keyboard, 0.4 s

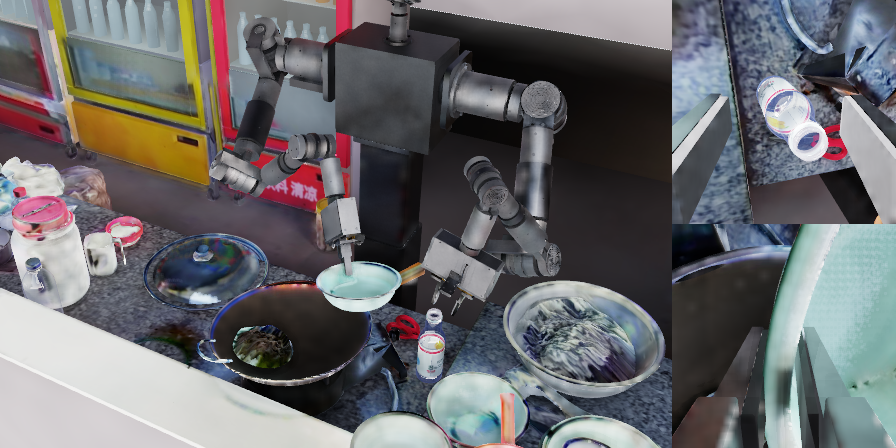R 27 1092 1408, 16 73 -66, 27 -68 -69, 9. L 237 1080 1272, -23 97 5, -83 -22 51, 42. Camera 1381, 0 56 83, 100 0 0

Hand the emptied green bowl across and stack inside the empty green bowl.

R> x9 L> a69 r43 w10 i2 e3 j11 x2
